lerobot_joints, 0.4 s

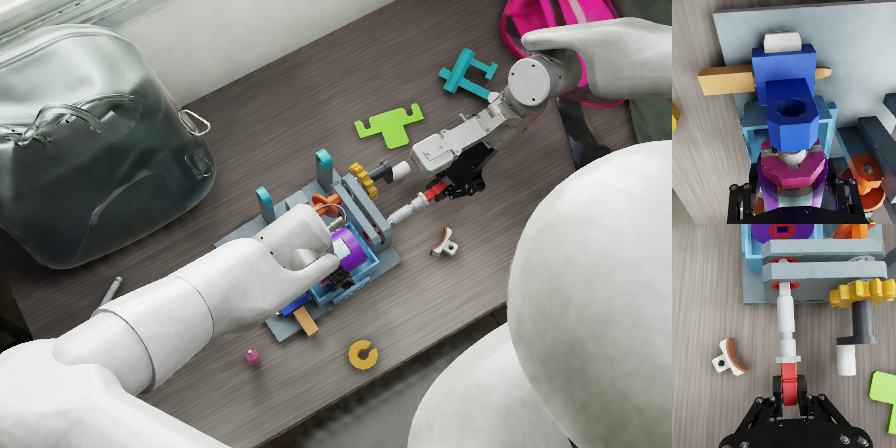R joints 64 54 -106 -89 29 6 37, 354 -161 73, 0 51 -86, 100 6 4, 14. L joints -73 28 116 -95 126 -42 10, 343 30 74, 8 -27 -96, 100 5 7, 60. Camera 52 198 1220, 27 -16 -95, -51 -86 0
{"right_j1.pos": 64.1, "right_j2.pos": 54.1, "right_j3.pos": -106.1, "right_j4.pos": -88.5, "right_j5.pos": 29.0, "right_j6.pos": 6.0, "right_j7.pos": 37.5, "right_grip.pos": 19, "left_j1.pos": -73.3, "left_j2.pos": 27.9, "left_j3.pos": 115.7, "left_j4.pos": -95.3, "left_j5.pos": 125.7, "left_j6.pos": -42.0, "left_j7.pos": 9.7, "left_grip.pos": 85}

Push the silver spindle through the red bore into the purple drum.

{"right_j1.pos": 64.1, "right_j2.pos": 53.4, "right_j3.pos": -106.0, "right_j4.pos": -89.1, "right_j5.pos": 29.4, "right_j6.pos": 7.2, "right_j7.pos": 37.1, "right_grip.pos": 0, "left_j1.pos": -73.3, "left_j2.pos": 27.9, "left_j3.pos": 115.7, "left_j4.pos": -95.2, "left_j5.pos": 125.7, "left_j6.pos": -41.9, "left_j7.pos": 9.7, "left_grip.pos": 27}
